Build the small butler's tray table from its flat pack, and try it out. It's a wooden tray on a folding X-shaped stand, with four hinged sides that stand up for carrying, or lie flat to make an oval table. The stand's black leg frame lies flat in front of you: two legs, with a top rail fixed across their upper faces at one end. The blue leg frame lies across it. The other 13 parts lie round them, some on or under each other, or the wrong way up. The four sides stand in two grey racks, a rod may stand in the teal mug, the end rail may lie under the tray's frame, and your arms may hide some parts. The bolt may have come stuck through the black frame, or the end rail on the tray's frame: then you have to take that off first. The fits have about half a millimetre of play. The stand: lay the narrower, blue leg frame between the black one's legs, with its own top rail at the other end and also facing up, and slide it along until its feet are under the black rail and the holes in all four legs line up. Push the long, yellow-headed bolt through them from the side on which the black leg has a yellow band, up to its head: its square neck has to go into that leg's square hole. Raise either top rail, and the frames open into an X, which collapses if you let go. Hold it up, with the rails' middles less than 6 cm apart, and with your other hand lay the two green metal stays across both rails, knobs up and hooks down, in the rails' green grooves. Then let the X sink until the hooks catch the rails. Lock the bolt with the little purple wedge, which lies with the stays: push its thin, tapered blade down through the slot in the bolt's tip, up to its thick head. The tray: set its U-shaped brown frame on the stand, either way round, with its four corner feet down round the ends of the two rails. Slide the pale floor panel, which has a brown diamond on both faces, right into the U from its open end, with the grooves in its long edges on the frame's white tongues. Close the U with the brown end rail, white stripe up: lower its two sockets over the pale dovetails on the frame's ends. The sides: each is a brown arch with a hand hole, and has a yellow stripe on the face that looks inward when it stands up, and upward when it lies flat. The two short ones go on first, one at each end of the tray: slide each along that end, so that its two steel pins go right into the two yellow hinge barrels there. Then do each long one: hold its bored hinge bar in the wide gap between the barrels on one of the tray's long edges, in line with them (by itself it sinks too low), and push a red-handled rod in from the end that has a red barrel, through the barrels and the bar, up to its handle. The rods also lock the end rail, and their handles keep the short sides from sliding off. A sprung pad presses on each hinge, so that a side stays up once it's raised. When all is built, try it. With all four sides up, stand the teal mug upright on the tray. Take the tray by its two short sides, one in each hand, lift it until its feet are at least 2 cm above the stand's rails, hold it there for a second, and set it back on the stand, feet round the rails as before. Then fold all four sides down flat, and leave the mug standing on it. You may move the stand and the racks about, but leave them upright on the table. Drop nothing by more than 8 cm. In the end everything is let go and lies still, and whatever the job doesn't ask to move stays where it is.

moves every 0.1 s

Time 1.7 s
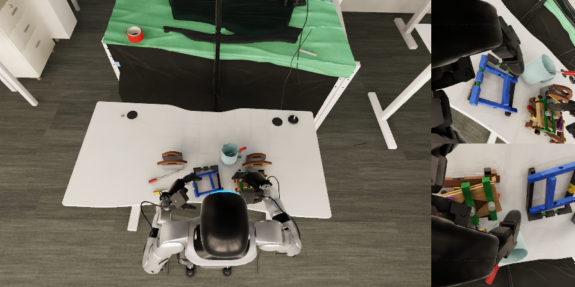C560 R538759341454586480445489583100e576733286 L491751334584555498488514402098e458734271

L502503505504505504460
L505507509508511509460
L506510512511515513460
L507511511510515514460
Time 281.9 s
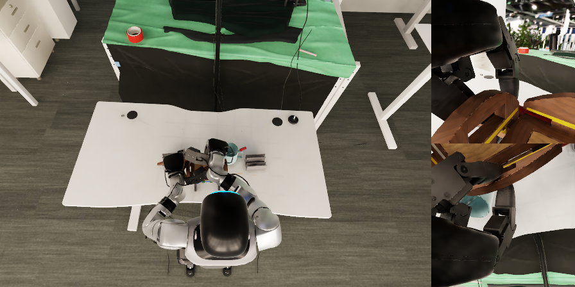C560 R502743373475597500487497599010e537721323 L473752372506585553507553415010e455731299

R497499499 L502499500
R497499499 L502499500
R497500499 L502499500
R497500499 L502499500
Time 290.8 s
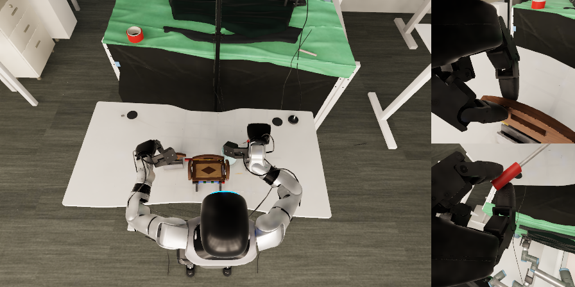C560 R548713376517595527480477595011e574706324 L449744374524596516511514402010e443716304

R508475459500498519493 L502452500
R507486473500498516493 L501465501
R507490478499498517493 L505467497
R510495479499498520493 L509465494500499498493
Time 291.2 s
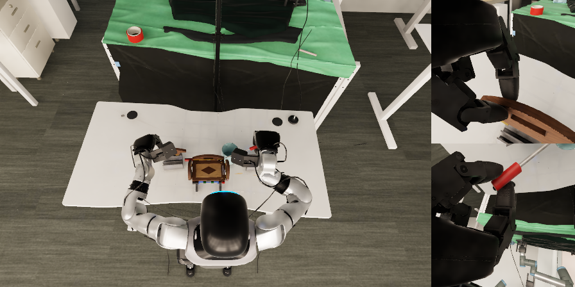C560 R550710366498597524481476595011e581706318 L450733373524596515511513401010e441712305

R510495485500499516493 L507470495
R510492484501499517493 L513476492500499499493
R512492482500498518493 L518479487
R515496476499498521493 L526480482499499500493
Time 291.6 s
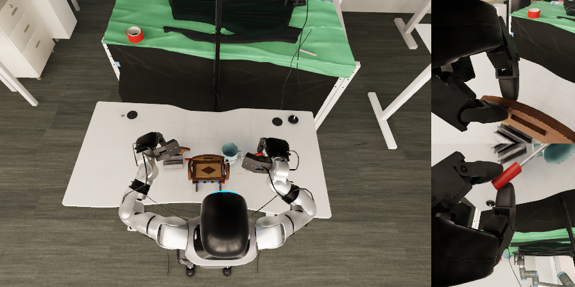C560 R554711359477595520484476596011e585712310 L456725369525596514510512401010e440709305

R514492476500497522493 L530487478498500500493
R510491485502498516493 L520493485
R510492485501498515493 L520496484499499500493
R511496481499498517493 L524497483498499500493
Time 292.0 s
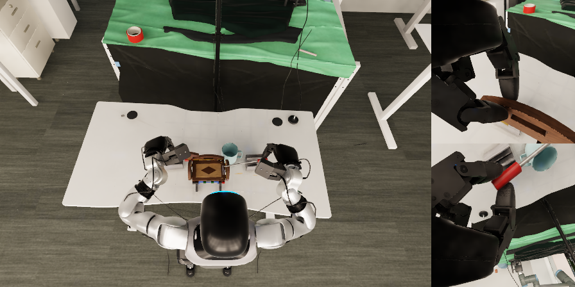C560 R557709352457588518487474596011e586719301 L466723363526596510509508401010e440708306

R510499484499498514493 L520497486
R510499484500498514493 L521499485499499501493
R511503482498497516493 L524500482498498501493
R510505484497498514493 L521499485
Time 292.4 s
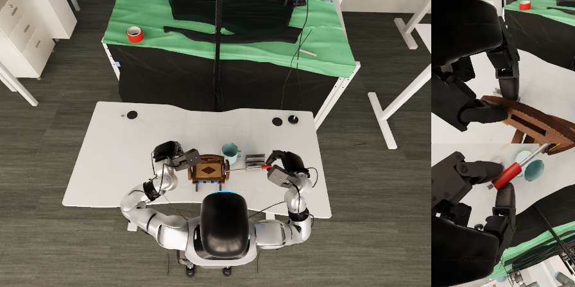C560 R561710346440579515489473596011e583726294 L475722357525597508507506400010e442707310

R509516489498498512493 L521502484498498500493
R509530492498498512493 L523503483497498500493
R507530494498498511493 L521498487
R505529500500499506493 L515502490503496502493
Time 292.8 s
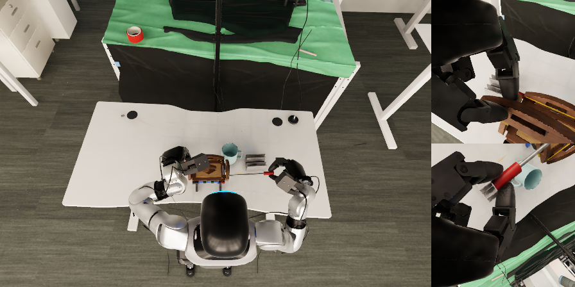C560 R564719344430571513492474596011e577732287 L482723351527596501506500400010e448712314

R501533506 L516509489503497503493
R500542508 L516515489502498502493
R499530505 L509510493e551563477
R499531505 L501506499502495503493e541543478
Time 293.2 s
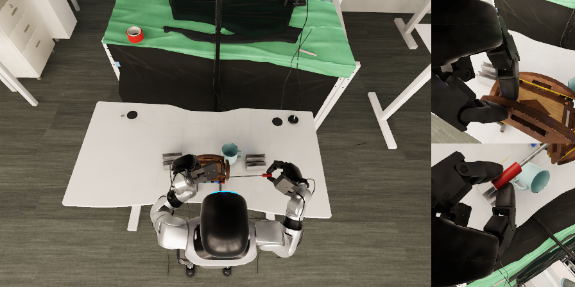C560 R564730346429569514492473596011e572735284 L490728347528596500504499400010e461729310

R498534506499498501493 L493509502504494506493
R498541507 L504518496500498503493
R498531504 L506515496
R498527503 L505515497
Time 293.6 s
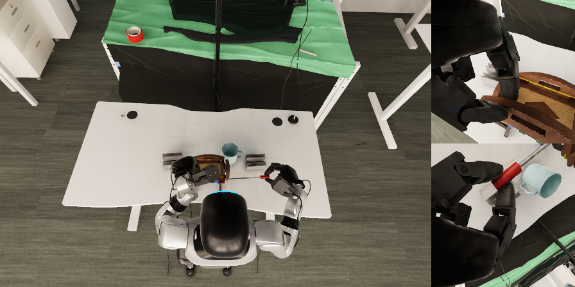C560 R564741349429570512491474596011e570736284 L489732346524597503507501400010e465733305

R498523503 L504516498e507510485
R498522503 L503516498e507509484
R498518502 L504513498
R498514501 L502510499
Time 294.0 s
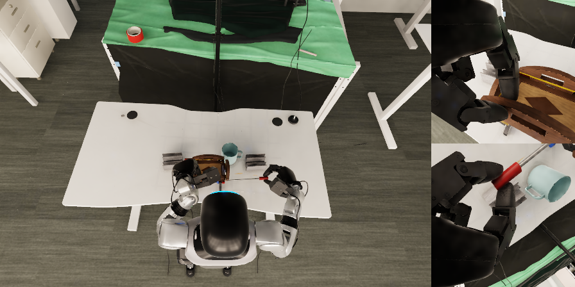C560 R565748350430570512491475596011e570737284 L490737346523597503508502400010e466735301

R497511501 L503509499
R497509501 L504509498
R498509501 L504509497
R498509500500500502493 L504509497
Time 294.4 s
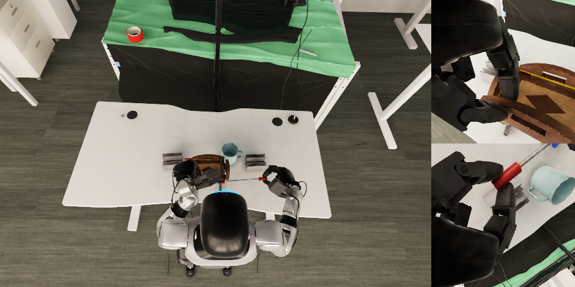C560 R565751351430570512491475596011e569737285 L490739346523597504508502400010e466736300

R498509500 L504509497
R498506500 L504506498
R498503500 L504504498
R498501499 L504503498
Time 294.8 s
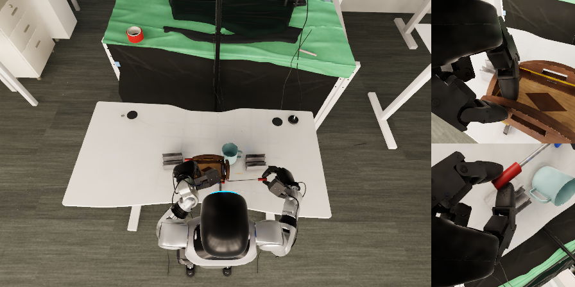C560 R565753351429570512491475596011e569737285 L490740346523597503508502400010e466736299

R498500499 L504502498
R498500499 L504502498
R498500499 L502502498
R498500499 L501502498
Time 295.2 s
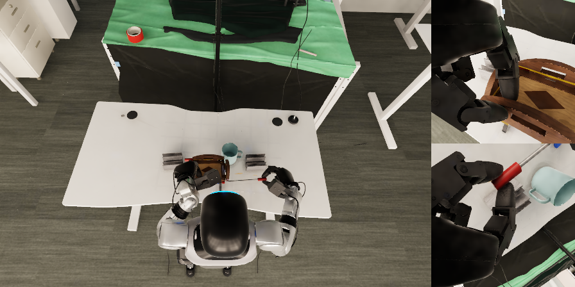C560 R564753351429569512491474596011e569737285 L490741346524597503508501400010e466736299

hold
hold
hold
hold
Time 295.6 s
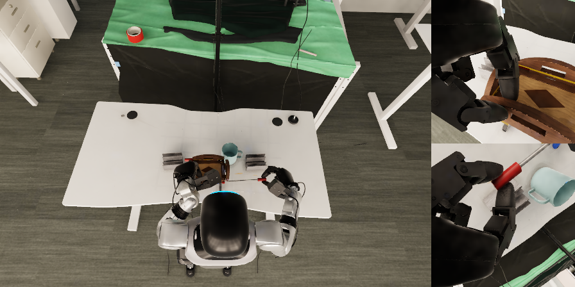C560 R564753351428569512491474596011e569737285 L490741346524597502508500400010e467737298

R500500499 L502500500503501497493
R500500498 L505501500507502495493
R500499498 L507502499508503493493
R500499498500501501493 L507502499509503493493
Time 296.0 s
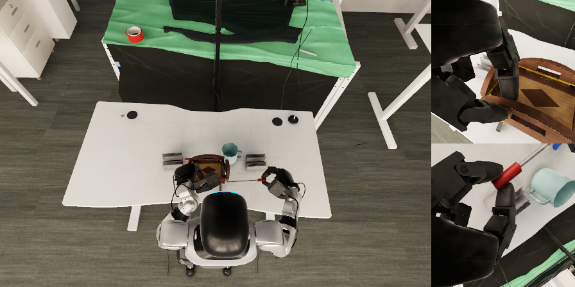C560 R564753350428569512491474596011e569737285 L492742345529595509507507400010e466737295

L504503500506503494493
R500500498 L502504500503502495493
L499503501501501497493
R501500498 L497502501
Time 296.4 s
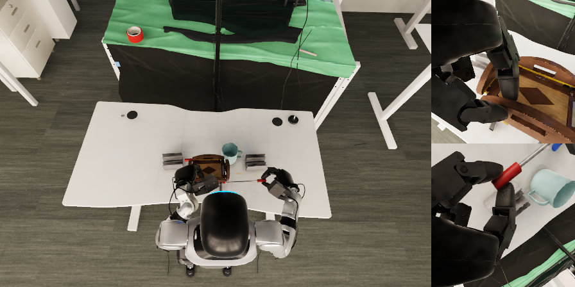C560 R564753350428568512492475596011e569737284 L493744345535593512506510401010e466738291

R501499499500502501493 L496501500
R501499498 L495500500
L497501500501500503493
R501500498 L499501501501500506493
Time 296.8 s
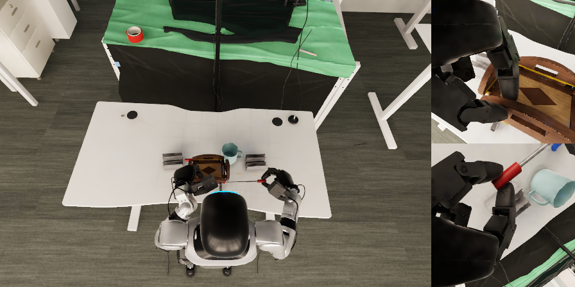C560 R564753349428568512493475597011e569737283 L492744345534593511505510401010e465738291

L501502501500500508493
R500500498 L501503501500500508493
R501499498501502500493 L501504501500500505493
R501499498 L500502502
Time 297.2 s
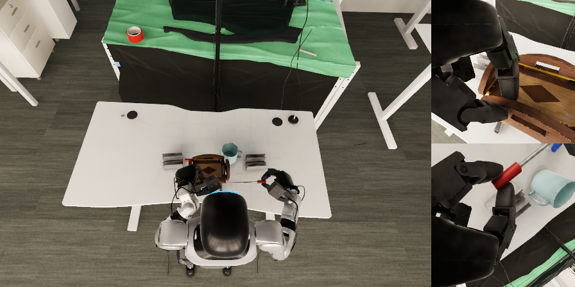C560 R563753348427568513494475596011e568737282 L492745345528595511504510401010e465738292

L500500503
L500500502
hold
hold
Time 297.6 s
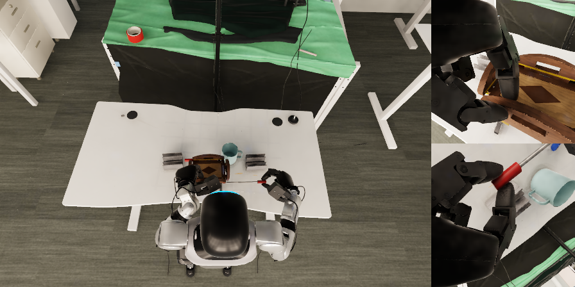C560 R564753348427567514495474596011e568737282 L492745346527596511505510401010e466738292

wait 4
L500500501500499500493
L501501501500497501493
hold
hold
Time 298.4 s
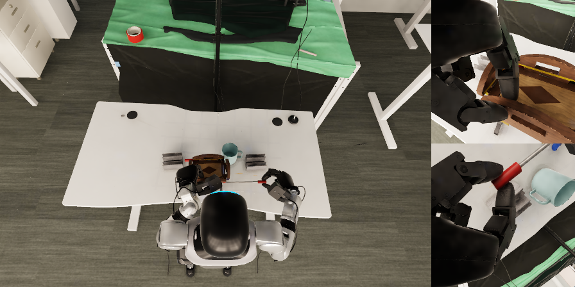C560 R564753348428568514495474596011e568737282 L493745346526596512506511401010e467738292

hold
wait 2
R500500502500499501493
R500500503
R501500504500498501493
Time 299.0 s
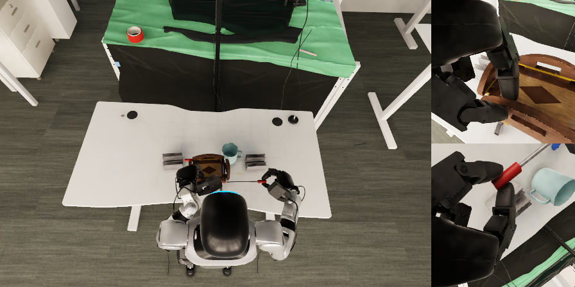C560 R564753349427567514495474596011e568737282 L492745346526596512507511401010e467738292

R501499504500497500493
R501499505500496500493
R500499504500497501493
R499500503
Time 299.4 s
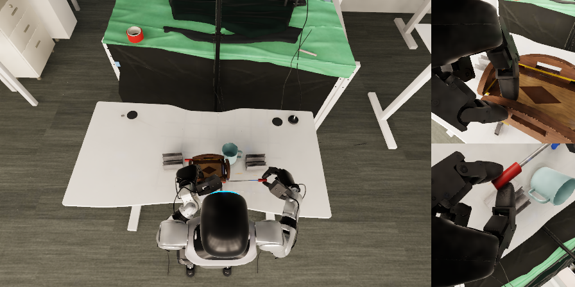C560 R564753350427567513493474596011e569737284 L492745346526596512507511401010e467738292

hold
hold
hold
hold
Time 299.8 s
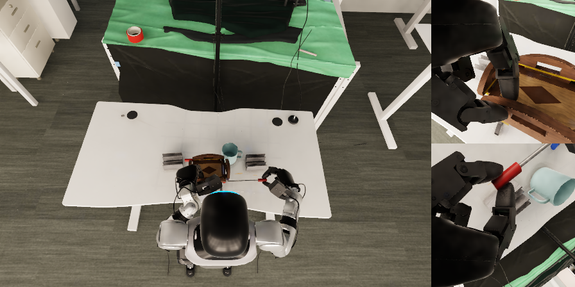C560 R564753350426567512493474596011e569737285 L492745346526596512507511401010e467738292

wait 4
R499500500
R498500499
R496500499
R495500499
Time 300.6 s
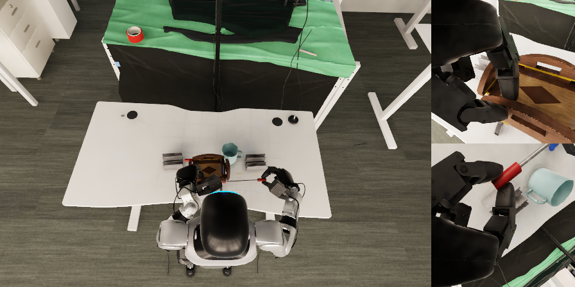C560 R563753350426567512491474596011e569737285 L492745346526596512507511401010e467738292

R494501499
R494501499
R493501499
R491501499
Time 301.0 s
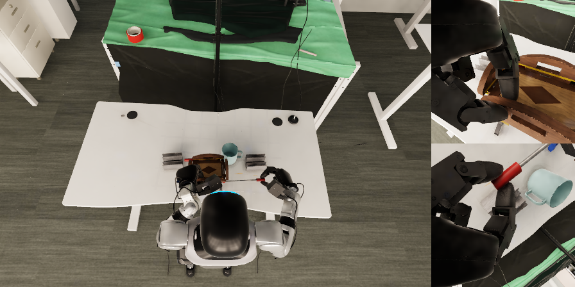C560 R562753350427567512492474596011e568737284 L492745346525596513507511401010e467738292

R488501498
R487501498
R500500500500500500493 L502500499
R500500500500500500493 L503500498
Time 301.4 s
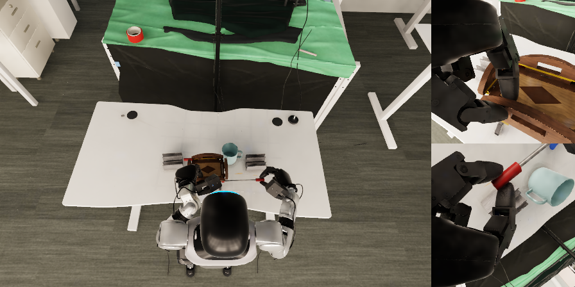C560 R562753350427567514494474596011e567738283 L492745346525596513508512401010e467738292

L503500498
R498501499 L503500498
R498501499 L502500499
R498500499 L502500499
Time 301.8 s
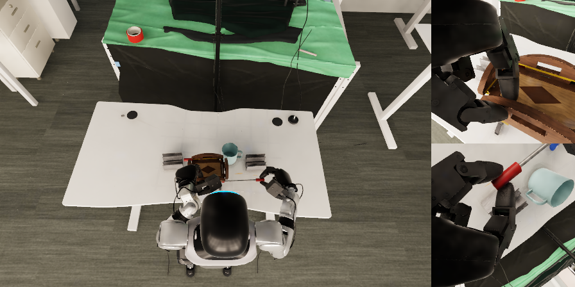C560 R562753350427567513494474596011e568738284 L492745346525596513508511401010e467738292

R498500499 L502500499
L502500499
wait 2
R500500500
R501500500
R502501500
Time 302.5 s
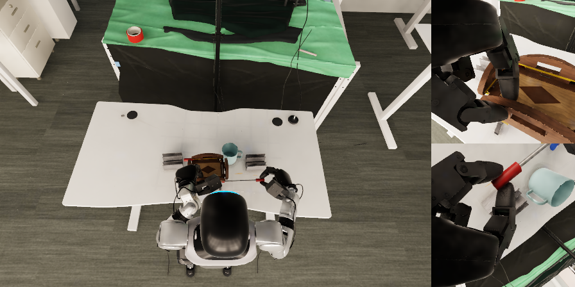C560 R562753350427567514494475597011e567738283 L492745346525596513508511401010e467738292

R502502501
R501502501
R501502501
R501502501
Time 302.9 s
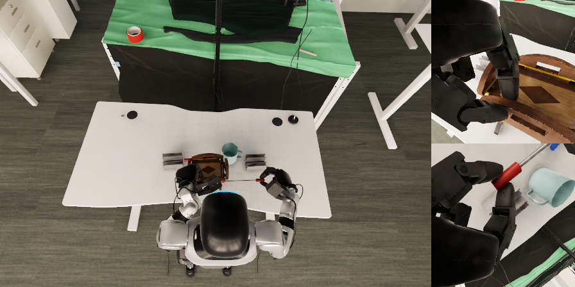C560 R562754350427567514494474596011e568738284 L492745346526596513508511401010e467738292

hold
hold
hold
hold
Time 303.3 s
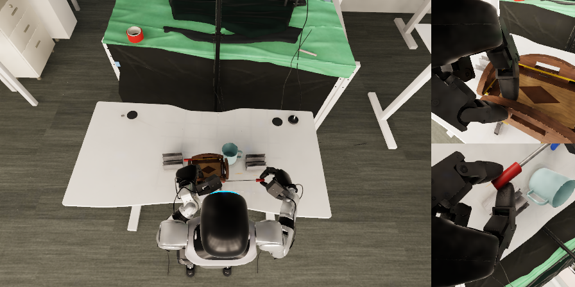C560 R562754350427567513494474596011e568738284 L492745346526596513507511401010e467738292

hold
hold
hold
R503500500
R504500500
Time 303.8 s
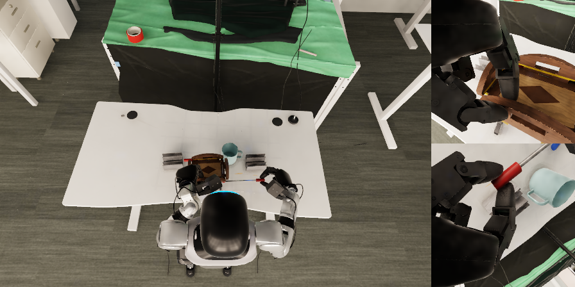C560 R562754351427567513494474596011e568737284 L492745346526596513507511401010e467738292

R506500500
R507499500
R506499500 L498500501
R505499501 L498500501
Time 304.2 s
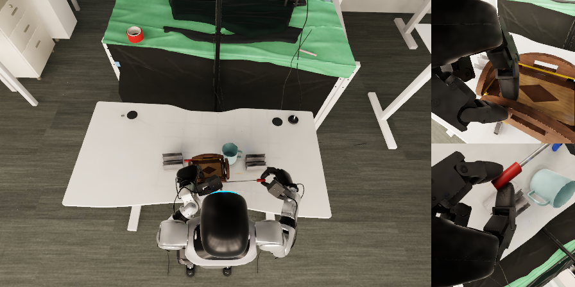C560 R563754350427567512492475596011e569737284 L493745346526596512506510401010e467738292

R504499501 L498500501
R504499501 L498500501
R504499501 L498500501
R504499501 L498500501
R503499500 L498500501
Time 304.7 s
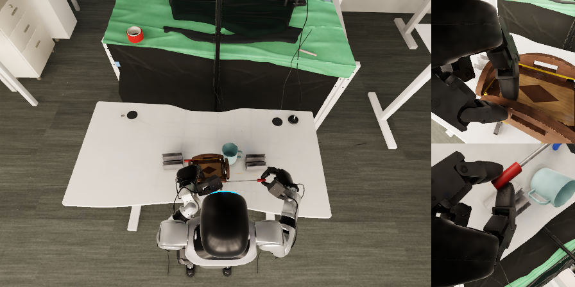C560 R564754351427567512493474596011e569737285 L493745346526596512506511401010e467738292

R502499500
hold
hold
hold
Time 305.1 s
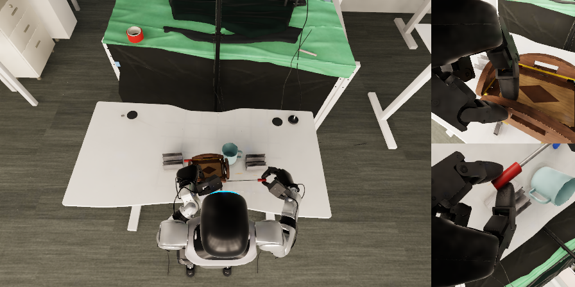C560 R564754351427567513494474596011e569737285 L493745346526596512506511401010e467738292

hold
R500499500500500499493 L499500500500499499493
R500498501501500497493
R500497501501500496493 L500500500500498499493
R499498501500499495493 L500500499500497499493
